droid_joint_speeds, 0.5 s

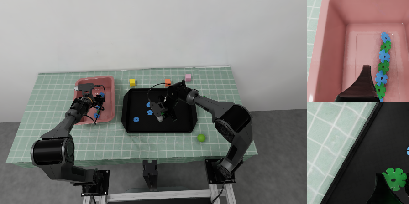R joints 33 106 -72 14 57 -88, 277 -52 110, -1 22 -98, 91 41 8, 31. L joints 0 89 -48 26 14 -28, 390 313 123, 62 8 -78, 8 -100 -4, 59. Camera -111 20 932, 49 -3 -87, -8 -100 -1

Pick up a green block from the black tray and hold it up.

[0.22, -0.04, -0.05, 0.02, 0.00, 0.21, 0.75, -0.03, -0.18, 0.46, 1.01, -0.96, -1.46, 0.55]
